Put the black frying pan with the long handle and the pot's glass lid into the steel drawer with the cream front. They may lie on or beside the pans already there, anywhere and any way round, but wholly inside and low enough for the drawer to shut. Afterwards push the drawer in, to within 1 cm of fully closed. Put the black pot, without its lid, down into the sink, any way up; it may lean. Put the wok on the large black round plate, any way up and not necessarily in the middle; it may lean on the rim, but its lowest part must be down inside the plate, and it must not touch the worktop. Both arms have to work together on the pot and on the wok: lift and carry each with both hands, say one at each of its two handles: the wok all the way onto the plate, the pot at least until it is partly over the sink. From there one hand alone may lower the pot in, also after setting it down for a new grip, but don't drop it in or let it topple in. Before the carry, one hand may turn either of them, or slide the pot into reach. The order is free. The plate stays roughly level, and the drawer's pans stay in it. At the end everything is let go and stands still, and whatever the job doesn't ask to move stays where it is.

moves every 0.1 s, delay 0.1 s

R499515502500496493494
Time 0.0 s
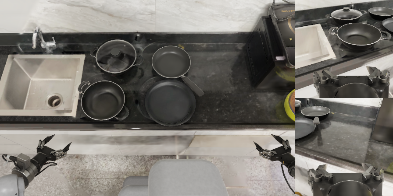C565 R621756322473558577593497535088e613728180 L399757324531558575592499462088e401721180

R498530503501492487494
R494547504500487481484
R493557505500484476487e514479507
R491562505501482474480e517479511
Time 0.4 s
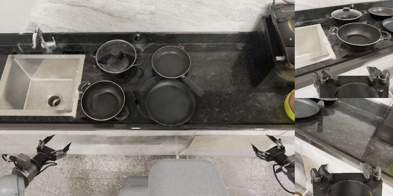C565 R621773325478564574581470550073e617724182 L399757324531558575592499462088e401721180

R491565504500482473486
R491565505500483474480
R490563506500483474487
R493559507500484476486
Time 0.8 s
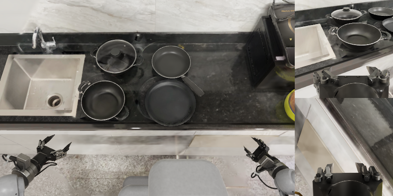C565 R619800328489571569547442567050e626718191 L399757324531558575592499462088e401721180

R494554510500484478491
R497546514500487480494
R498538517500489482500
R499530517500491485500
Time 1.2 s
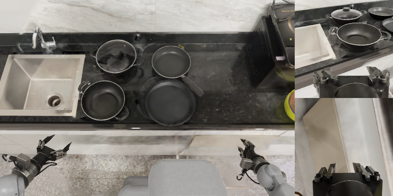C565 R618819334498574568513433573042e637715207 L399757324531558575592499462088e401721180

R501525516500492487500
R501514509500496493500
R501505502
hold
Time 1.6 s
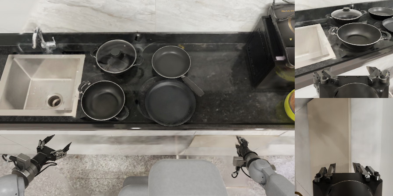C565 R618825338501574567501433574042e642714220 L399757324531558575592499462088e401721180

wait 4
R501499502
R500499504
R500499505
R500499504
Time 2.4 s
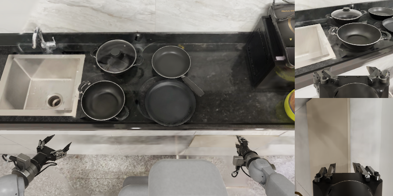C565 R618825339501574567501433574042e643713221 L399757324531558575592499462088e401721180

R501499504
R500499503
R500499504
R500500500
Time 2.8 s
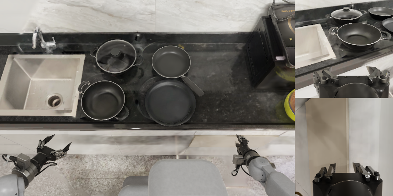C565 R618825340501574567501433574041e643713222 L399757324531558575592499462088e401721180

R500500500
hold
hold
hold
